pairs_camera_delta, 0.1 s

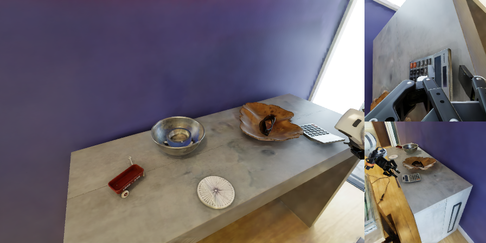R 566 51 608, 41 7 91, 17 97 -15, 38. Camera 446, -1 -84 -54

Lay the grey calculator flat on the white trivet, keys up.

position x=-8 y=+19 z=+31 rotation rx=-0.1 ry=-0.4 rz=+0.4 grip=-1
